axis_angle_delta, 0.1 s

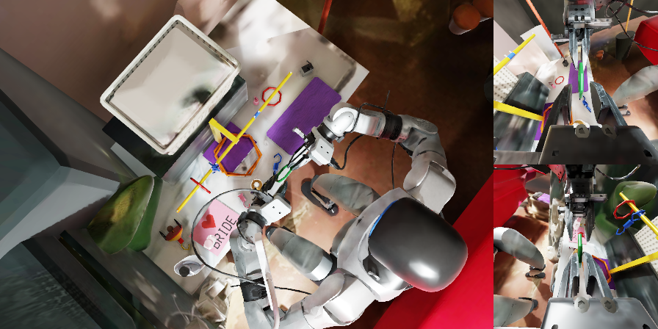R 238 -33 183, 12 90 -41, 95 2 32, 6. L 240 15 178, 11 -94 -31, -94 0 -34, 24. Camera 246 141 1170, 8 -11 -99, -78 -63 0

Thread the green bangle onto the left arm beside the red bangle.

right position: 0.0 0.0 0.0; gripper: 0.0
left position: 0.0 -0.7 -0.3; rotation: 0.61 -0.77 -0.21 0.4; gripper: 0.0
